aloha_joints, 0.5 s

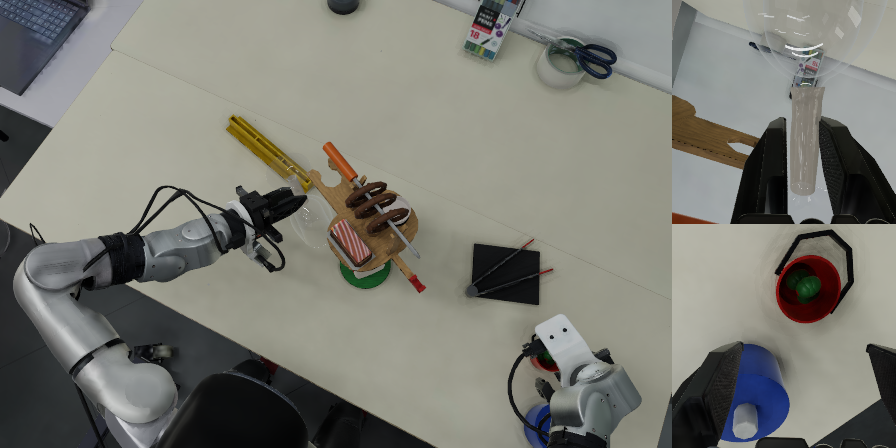R joints -82 -85 84 16 32 37 55, 305 -341 93, 22 -3 -97, 78 -59 19, 73. L joints -76 85 -96 -21 68 20 -5, 361 139 149, 84 -44 -33, 31 87 -37, 16. Camera 106 -58 940, 29 14 -95, 45 -89 0
[-1.335, 1.489, -1.683, -0.362, 1.182, 0.342, -0.081, 0.19, -1.424, -1.480, 1.463, 0.279, 0.553, 0.648, 0.959, 0.89]

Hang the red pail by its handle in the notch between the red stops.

[-1.403, 1.301, -1.611, -0.090, 1.423, 0.187, -0.215, 0.00, -1.340, -1.421, 1.345, 0.457, 0.823, 0.708, 0.846, 0.90]
